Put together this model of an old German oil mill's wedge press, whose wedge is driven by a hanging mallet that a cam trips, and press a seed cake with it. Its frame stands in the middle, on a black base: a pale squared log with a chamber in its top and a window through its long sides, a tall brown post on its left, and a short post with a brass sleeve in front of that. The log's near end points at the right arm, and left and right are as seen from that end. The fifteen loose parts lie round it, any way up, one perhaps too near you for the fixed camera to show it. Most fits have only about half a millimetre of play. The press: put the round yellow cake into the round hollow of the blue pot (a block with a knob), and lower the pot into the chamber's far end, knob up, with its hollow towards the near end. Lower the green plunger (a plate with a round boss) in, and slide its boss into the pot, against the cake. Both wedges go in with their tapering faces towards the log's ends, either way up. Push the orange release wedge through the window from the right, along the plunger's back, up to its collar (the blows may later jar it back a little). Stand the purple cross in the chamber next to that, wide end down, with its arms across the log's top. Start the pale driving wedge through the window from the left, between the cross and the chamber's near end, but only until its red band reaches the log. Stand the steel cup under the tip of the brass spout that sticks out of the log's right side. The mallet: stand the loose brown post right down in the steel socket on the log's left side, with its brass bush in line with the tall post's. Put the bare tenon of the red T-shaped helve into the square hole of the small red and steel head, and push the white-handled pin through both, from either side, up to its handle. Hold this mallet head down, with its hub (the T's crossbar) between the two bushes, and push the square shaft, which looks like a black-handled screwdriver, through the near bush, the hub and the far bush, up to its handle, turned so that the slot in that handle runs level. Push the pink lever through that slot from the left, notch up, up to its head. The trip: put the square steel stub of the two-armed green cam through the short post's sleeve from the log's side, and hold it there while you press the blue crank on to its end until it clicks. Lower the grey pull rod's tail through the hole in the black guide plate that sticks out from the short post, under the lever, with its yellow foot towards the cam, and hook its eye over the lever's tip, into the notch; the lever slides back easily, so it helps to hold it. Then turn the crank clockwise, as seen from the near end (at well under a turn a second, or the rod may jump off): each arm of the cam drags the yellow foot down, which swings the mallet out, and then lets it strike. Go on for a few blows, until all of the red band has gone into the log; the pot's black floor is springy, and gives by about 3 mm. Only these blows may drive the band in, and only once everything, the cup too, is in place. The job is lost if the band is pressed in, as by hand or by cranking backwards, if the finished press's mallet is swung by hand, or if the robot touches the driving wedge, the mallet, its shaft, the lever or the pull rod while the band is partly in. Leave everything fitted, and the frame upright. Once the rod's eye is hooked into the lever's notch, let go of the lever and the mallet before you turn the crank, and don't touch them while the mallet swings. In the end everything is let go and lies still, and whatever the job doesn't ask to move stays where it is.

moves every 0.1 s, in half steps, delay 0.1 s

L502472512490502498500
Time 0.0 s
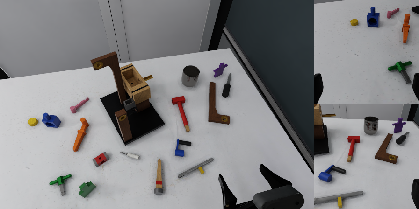C555 R549626288482532593598494521104 L405629261483543589598506516105

L504444525482504499500
L503420543476506498490
L501416555476508500490
L499428567474508498470
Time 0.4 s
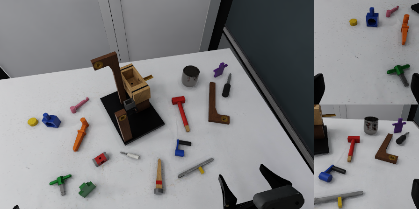C555 R549626288482532593598494521104 L405621265484551584599507514098

L498438575474508498475
L497450579474508496479
L494458582476506496490
L497474564482506497495
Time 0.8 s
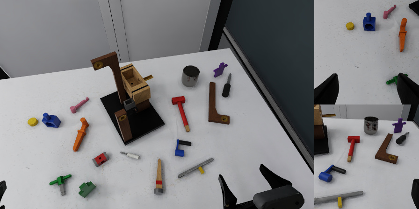C555 R549626288482532593598494521104 L404611277488563576599509509065

L497482566485504495500
L496490574482506497500
L497492566485504495500
L498498571485506495500
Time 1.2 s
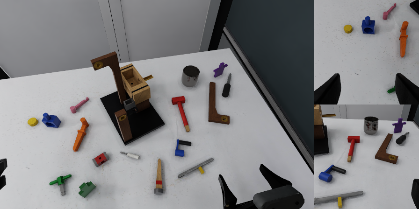C555 R549626288482532593598494521104 L403608289490571570599509506063

L499506577483506495500
L500506569487506496500
L500514571486506498500
L499520577484506497500
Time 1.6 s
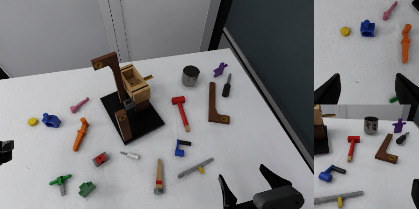C555 R549626288482532593598494521104 L401610300492577563600508503063

L500518569486506498500
L499526569486506498500
L500534571484506497500
L501534565486506498500
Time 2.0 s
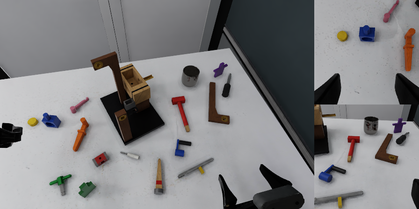C555 R549626288482532593598494521104 L400614311495582556600507500063

L501540565487506496500
L501544567486506498500
L502542561487506496500
L504550560487506496500
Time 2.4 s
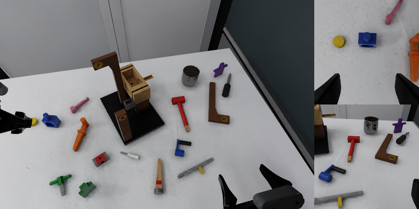C555 R549626288482532593598494521104 L399621322497587549600506497063

L504556558487506496500
L505554554489506496500
L505560552487504496500
L506562550489504496500
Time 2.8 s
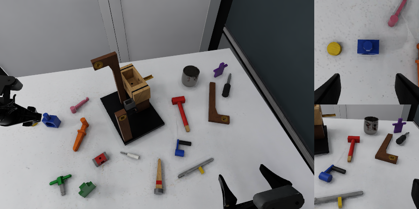C555 R549626288482532593598494521104 L398630331499590543600504494063

L508562546489504496500
L509542532492504497500
L508536524494504497500
L509532518
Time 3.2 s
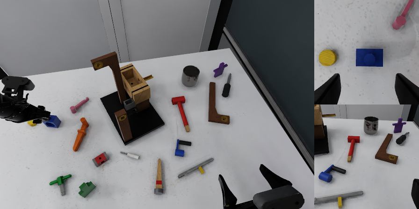C555 R549626288482532593598494521104 L398640337500593537600503492063

L509534518496502497500
L509530518
L509522520
L509516520
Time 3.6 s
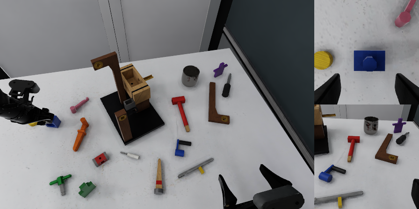C555 R549626288482532593598494521104 L398646338501594534600502491063

L509514520502502498500
L509512520
L507514517
L507512517
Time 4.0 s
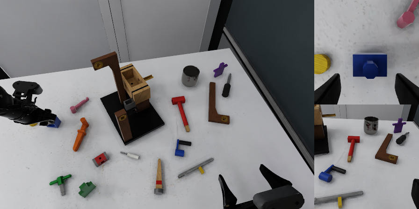C555 R549626288482532593598494521104 L398649339501594533600502491063

L508506515
L508500514
L508498514
L508496514
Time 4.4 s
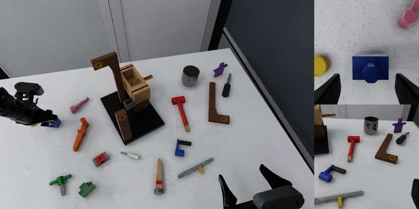C555 R549626288482532593598494521104 L398650340501595533600502491063

L508496512
L509498510
L505498505
hold
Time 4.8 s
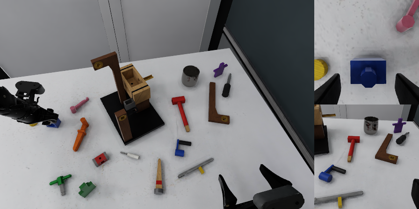C555 R549626288482532593598494521104 L399650341502594534600502491063

hold
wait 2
L499514504
L500526510
L501522508
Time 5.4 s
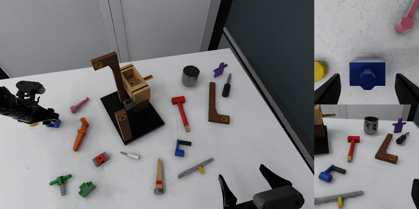C555 R549626288482532593598494521104 L399651342502594534600501491063

L501524508498500500500
L501520508
L501520508
L501516504
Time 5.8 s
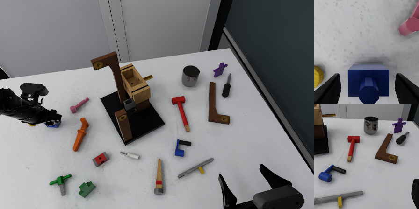C555 R549626288482532593598494521104 L399655343502594534600501491062

L501514504
L501514506
L501510504
L501512504
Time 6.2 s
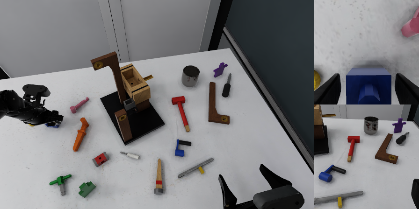C555 R549626288482532593598494521104 L399658344502594534600501491062

L501514506
L499510504
L500506502
hold
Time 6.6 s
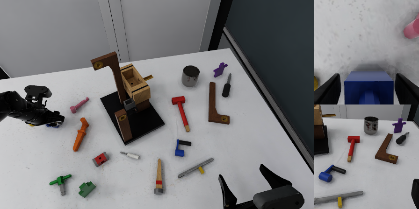C555 R549626288482532593598494521104 L399659344502594534600501491062

hold
hold
L500500500498500500460
L500500500498500500460
L500502498498500500460
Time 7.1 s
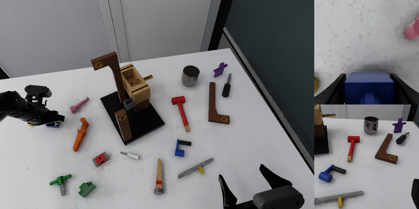C555 R549626288482532593598494521104 L399659345502594534600501491046

L501502496498500500460
L501502496498500500460
L501502496498500500460
L501460492498496500490
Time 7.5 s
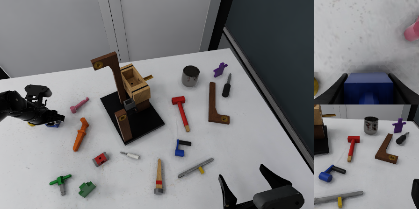C555 R549626288482532593598494521104 L399659345502594534600501491044

L504418489496492499490
L508418475494478499490
L511428469494466499490
L513456462494456499490
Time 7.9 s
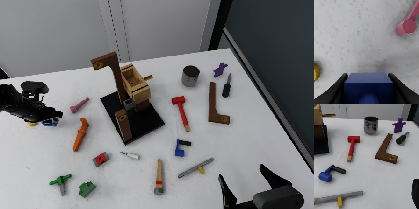C555 R549626288482532593598494521104 L400652342502595530600499497044

L512480453490452498490
L511492447490450498490
L509494449492450499490
L506494450494450501490
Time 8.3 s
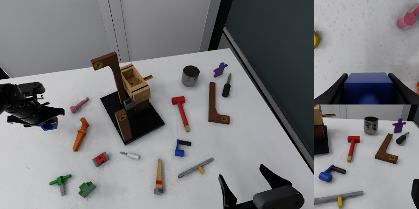C555 R549626288482532593598494521104 L403649335496597524597499522044

L506494450495450503490
L504494450497450504490
L504494450497450504490
L502496450499450506490
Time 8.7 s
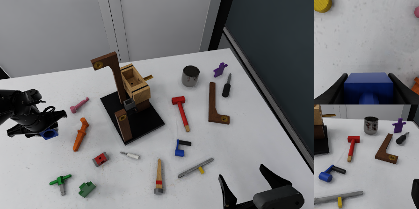C555 R549626288482532593598494521104 L405649327489598518588501548044

L500496449501450506490
L498496449503450509490
L496496451505452509490
L496498453507452509490
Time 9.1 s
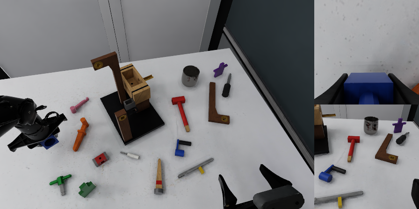C555 R549626288482532593598494521104 L407650319481597513571504570044

L496498453509452510490
L496500455510452510490
L495500459512454510490
L494498473511468508490
